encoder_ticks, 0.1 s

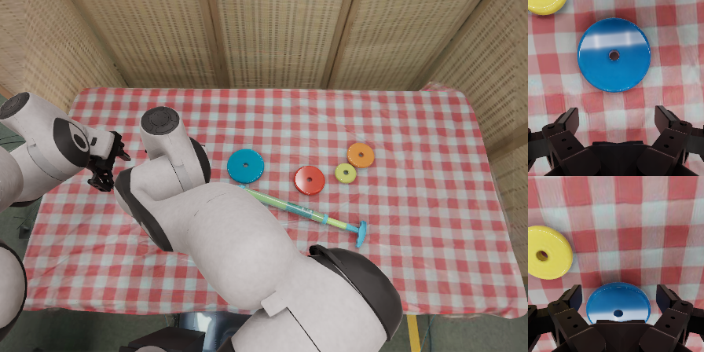R joints 43 44 2 -89 10 140 80, 504 288 67, -1 19 -98, -100 -4 0, 81. L joints 16 20 8 -126 -21 140 83, 497 439 72, 0 -20 -98, -100 -4 1, 81. Camera 243 1 861, 36 4 -93, 14 -99 1
2542,2549,2073,1039,2164,3637,2959,81,2226,2275,2139,611,1809,3639,2992,81

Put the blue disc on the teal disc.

2538,2571,2079,1043,2167,3658,2952,47,2229,2306,2131,614,1795,3665,3004,47
